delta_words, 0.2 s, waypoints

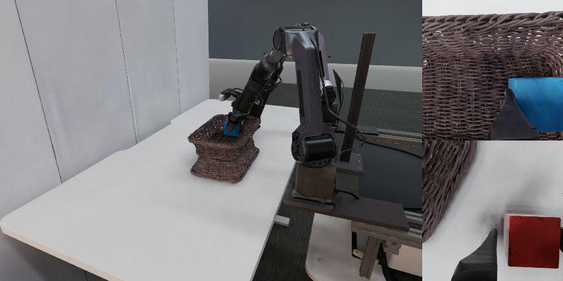R 159 475 1191, -34 94 -4, -9 1 100, 75. L 75 380 1011, -42 89 16, 39 1 92, 49. Camera 505, -1 40 92, 100 1 0

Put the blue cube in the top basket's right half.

R left 6 up 2 near 2 ccw 1 tipleft 1 L right 1 down 3 near 1 tipaway 0 close 44
